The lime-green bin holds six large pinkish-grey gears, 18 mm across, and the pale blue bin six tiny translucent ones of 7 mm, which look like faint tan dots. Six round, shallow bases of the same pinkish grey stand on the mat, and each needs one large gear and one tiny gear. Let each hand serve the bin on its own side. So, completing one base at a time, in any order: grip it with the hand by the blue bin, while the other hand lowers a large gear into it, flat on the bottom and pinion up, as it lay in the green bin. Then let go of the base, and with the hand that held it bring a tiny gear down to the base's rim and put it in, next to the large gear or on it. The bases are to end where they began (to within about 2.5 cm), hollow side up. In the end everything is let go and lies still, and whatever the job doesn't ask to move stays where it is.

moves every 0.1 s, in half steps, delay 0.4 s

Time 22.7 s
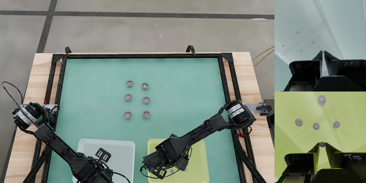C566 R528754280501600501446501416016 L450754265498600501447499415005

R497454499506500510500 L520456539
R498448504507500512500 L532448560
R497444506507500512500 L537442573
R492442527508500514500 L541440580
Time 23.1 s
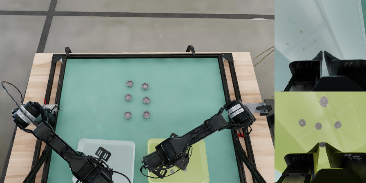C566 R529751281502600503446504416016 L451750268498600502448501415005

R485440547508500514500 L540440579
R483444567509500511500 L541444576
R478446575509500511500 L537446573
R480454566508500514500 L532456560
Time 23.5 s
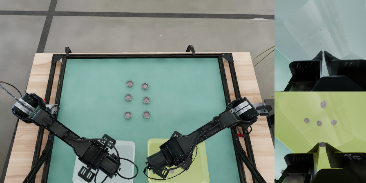C566 R528740283493599509446504416016 L458739281498600502448500415005

R485462555508500514500 L525464548
R493480529505500509500 L514480524
R499494510 L503494510
hold
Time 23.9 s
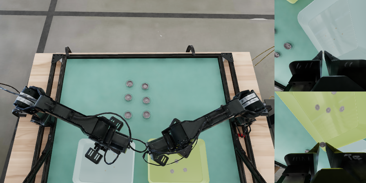C566 R524730297485598514445504416016 L466728296498600501447500415005

hold
hold
hold
L510502506
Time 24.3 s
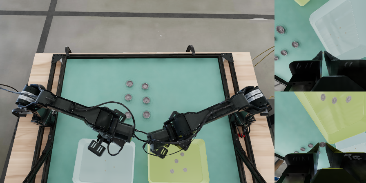C566 R523727300481597516446503416016 L467726299498600501447500415005

L539504524496496498495
L572512554494490497495
L599520589492486493495
L614528620492484491495
L614538654493482488495
L603544678493480488495
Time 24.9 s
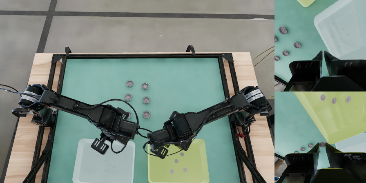C566 R523727300481597516446503416016 L474727304499600499450499413005

L583548692494480485495
L557548691497482486495
L535546671499486487495
L516536638501490490495
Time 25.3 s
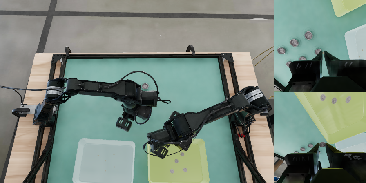C566 R523727300481597516446503416016 L496735333507600494462497408005

L506524584500494496495
L502508531
hold
hold
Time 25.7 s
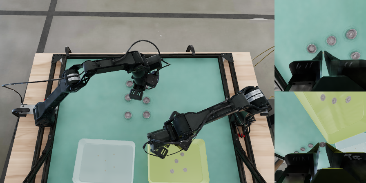C566 R523727300481597516446503416016 L504745368516599494472498404005

hold
hold
hold
hold
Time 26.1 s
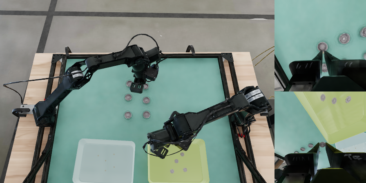C566 R523727300481597516446503416016 L504746371516598493472498404005

hold
L508508498
L513516495
L516520496
L516520496
L510520497
L504520500
L502514499500500500514
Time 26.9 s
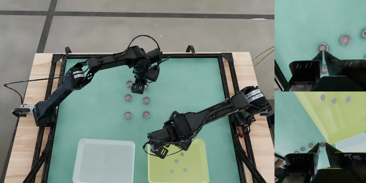C566 R523727300481597516446503416016 L506749370516598493472498404005

L500506500500500500505
L500498500
L500496500
L500486500
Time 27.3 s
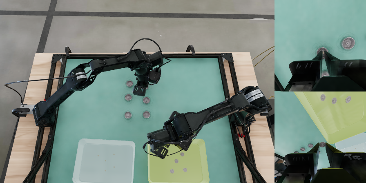C566 R523727300481597516446503416016 L508752370516598493472498404007

L498478501
L499474487495506487540
L499476473489510472540
L497480470486512467531
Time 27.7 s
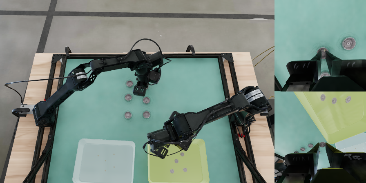C566 R523727300481597516446503416016 L508752370516598493472498404010

L498480471485514465512
L498480471485514465500
L498482471485514465500
L496482472484512468500
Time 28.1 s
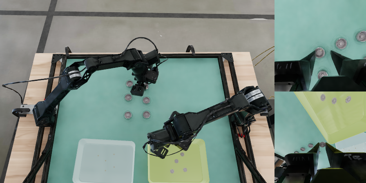C566 R523727300481597516446503416016 L507747366530594486468496405050

L496482472484512468500
L497480470485512465500
L497480470485514465500
L497478470486514467500
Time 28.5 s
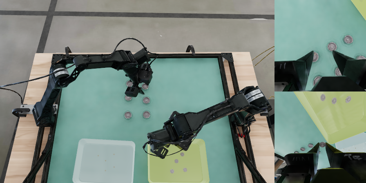C566 R523727300481597516446503416016 L507743360550582473459495409053

L497476470487512468500
L498484480491508480500
L498496492496502493500
hold
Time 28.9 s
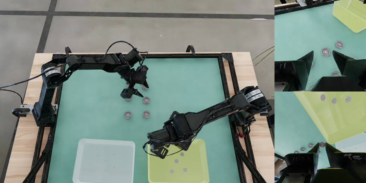C566 R523727300481597516446503416016 L506739355564565460450496413053

hold
hold
hold
hold
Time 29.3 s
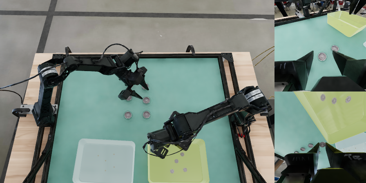C566 R523727300481597516446503416016 L506738352569557455447497415053

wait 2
L504518500
L515562494
L519598489
L513588486
L506540494
L502508499
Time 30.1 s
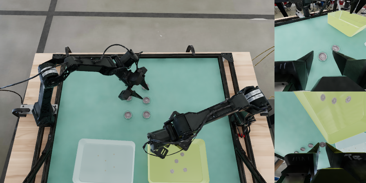C566 R523727300481597516446503416016 L507742352569557455447497415053

hold
hold
hold
hold
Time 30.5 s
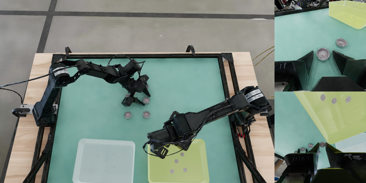C566 R523727300481597516446503416016 L509753350569557455447497415053

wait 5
R493504511
R476516543
R457530586499500498500
R446542625
R449548650
R461550662
R476546656
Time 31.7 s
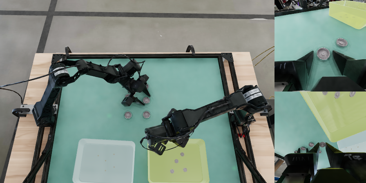C566 R519730308481597516445503416016 L509753350569557455447497415053

R488536629
R497522580
R500508532
R498502505
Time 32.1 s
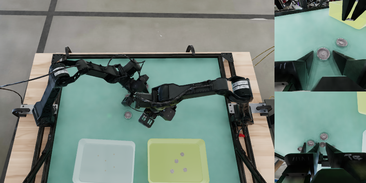C566 R511740340482597515445503416016 L509753350569557455447497415053

hold
hold
hold
hold
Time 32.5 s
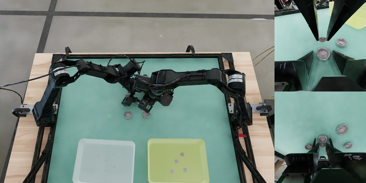C566 R511743350483597514446502416016 L509753350569557455447497415053

hold
R500502500 L502500499500500500471
R497504499 L500500500500500500471
R495514503 L500500500500500500482
R491522505 L500500500500500500490
R490524506 L500500500500500500490
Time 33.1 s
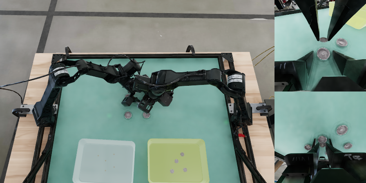C566 R511743349483597514446502416016 L509753350569557455447497415043

R491524505 L500500500500500500490
R491524505
R493524504
R495522503
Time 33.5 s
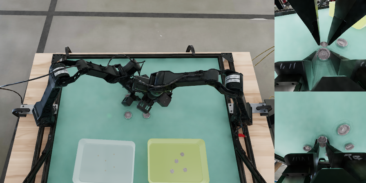C566 R510747350483597514446502416016 L509753350569557455447497415035

R498522501
R499514503501500502514
R500506500
R501498502
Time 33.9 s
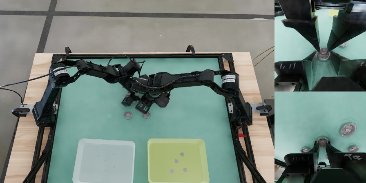C566 R508751351483597514445502416016 L509753350569557455447497415035

R502494499499500498496
R500484500
R502476499
R503476494501500502512 L500498500500500500514
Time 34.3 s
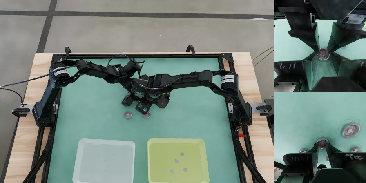C566 R508753351481597514445502416019 L509753350569557455447497415035

R504478486501500502512 L500498500500500500513
R507476475500500500508 L496486498504500507510
R511470466 L494474494510500513500
R516458447499502498500 L479460475517500525500
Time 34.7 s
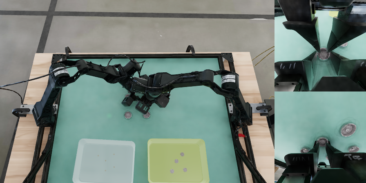C566 R509749350482597514446502416020 L509753350569557455447497415037

R522450433499504498500 L465456458520500532500
R526442416 L449444439522500536470
R529438410499504498500 L439442429522500536470
R529436405498504497500 L435436426523500533481
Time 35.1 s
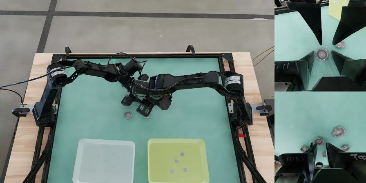C566 R510743343482597514446502416028 L507749348563566459448497415047

R530434407 L434436425521500534500
R530434407497504499500 L434436425522500536500
R530434407 L434436425522500536500
R529438410497504499500 L436440428522500536500
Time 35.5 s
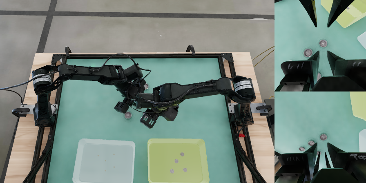C566 R516731325485598514444503417028 L496737335544585471447498415018

R530440414 L438440431521500534500
R522450430498504497500 L449452446523500533500
R519460444 L458462455521500534500
R508478470 L478480478515500522500
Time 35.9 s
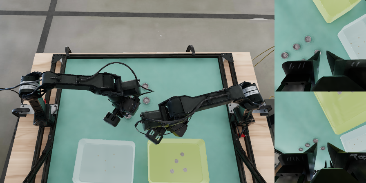C566 R521718307485598513442502418028 L483724320521597485447498415018

R504494491 L493492492504500507500
hold
hold
hold
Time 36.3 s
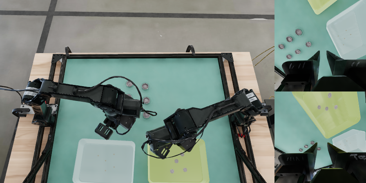C566 R525710295487598513441503420028 L475715310500600499447499415018

hold
R498516485496502498500
R498558448492508493500
R508612404487516489500
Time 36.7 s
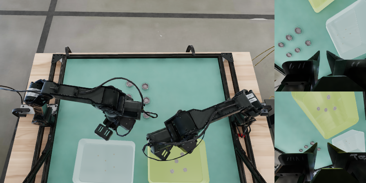C566 R525710295487598513440503420028 L475715311501600499447499415018

R525648378484522484500
R544656379486524480500
R554636401490522483500
R543590439494514490500
R518536476498506497500
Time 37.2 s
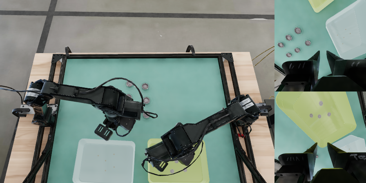C566 R527729279494600507433501425028 L475715311500600499447499415018

R502506496
hold
hold
hold
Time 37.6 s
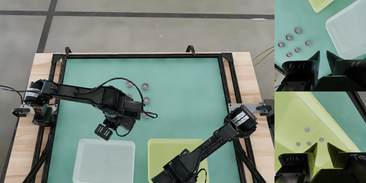C566 R535748265502600503426503432028 L475715311500600499447499415018

hold
L498508492
L492528470
L479554443501500502500
L467576422502500503500
L451588413
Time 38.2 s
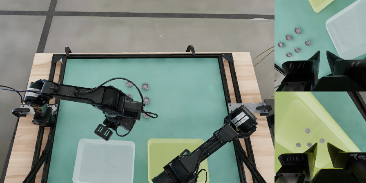C566 R535748266503600504426504432028 L475716311500600499447499415018

L436596415502500503500
L425592425
L425582441
L436564460503498501500
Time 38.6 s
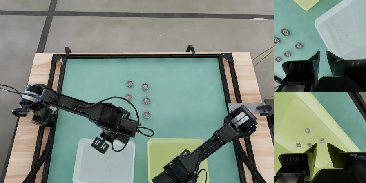C566 R535748266503600504426504432028 L468730296499600499446499416018

L458538478
L482514492
L497504499
hold
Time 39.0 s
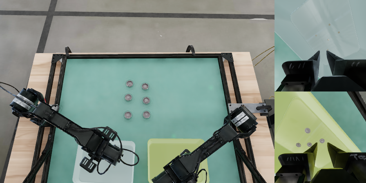C566 R535748266503600504426504432028 L454746284498600501447500416018

hold
hold
hold
hold
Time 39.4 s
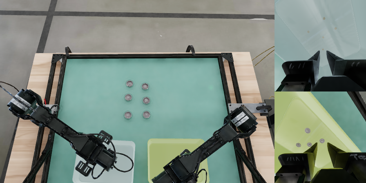C566 R535748266503600504426504432028 L452747283498600501447500415018

hold
R499510498 L497510499500500500495
R497520499 L497520499500500500495
R498526501 L497526499
R498526501 L497526499
R498520501 L497520499
R500514500 L498514501
R500510500 L500510500
R500512500 L499512498
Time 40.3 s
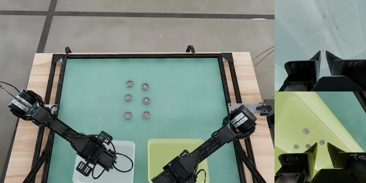C566 R535752266502600503426504433028 L451752283498600502447500415014

R501510502499500498484 L499508498500500500486
R501508502499500498484 L498506501500500500486
R503506501502500499490 L499504503501500502495
R505502502 L500500504501500502495
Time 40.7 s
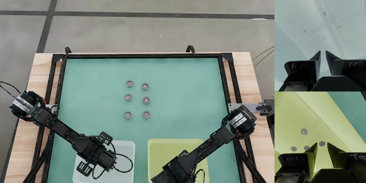C566 R535754266502600503426504433028 L451754283498600501447500415014

R502490503 L500488504503500501495
R502478503 L499476503
R495462516504494502506 L503460501
R488452527508488509500 L504452502
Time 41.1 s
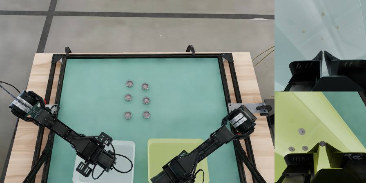C566 R534754265500600502426502433016 L451754282498600500447499415005

R477442557510484513500 L518444520
R469438579510484513500 L530438536
R464436594509486511500 L541434553
R464436594510486510500 L546436561
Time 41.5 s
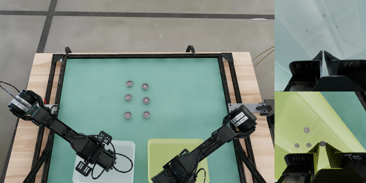C566 R534748268500600505429504430016 L451747283498600502447501415005

R465438589510486510500 L549438562
R466440586509484511500 L548440560
R471452571509484511500 L539452549
R477460557510484513500 L532460540
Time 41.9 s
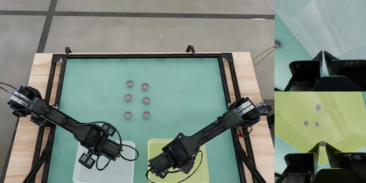C566 R527735285492599511436503423016 L459735292498600502447500415005

R489478529507492508500 L516480521
R497494511 L506494506
hold
hold
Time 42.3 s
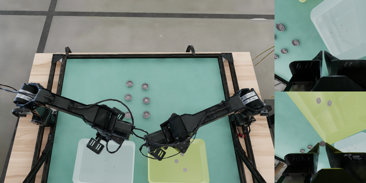C566 R521725300483597515445503417016 L467725303497600501447500415005

hold
hold
L514504508497500499495
L552514531494500497495
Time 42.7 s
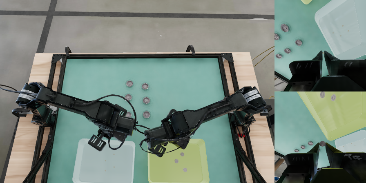C566 R521724301481597516446503416016 L468724303497600501447500415005

L595528566491500492495
L626546601487500489495
L633560638488500486495
L625568664490500483495
L597568668492500482495
L567560646496500484495
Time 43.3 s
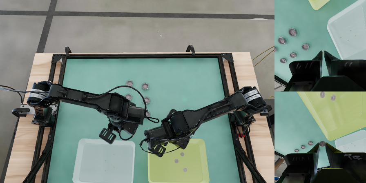C566 R521724301481597516446503416016 L484730315502600495447497415005

L535540595499500489495
L514516538
L505502504
L502500496
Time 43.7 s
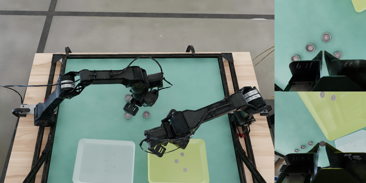C566 R521724301481597516446503416016 L504744348513599489447497415005

hold
hold
hold
L506506494
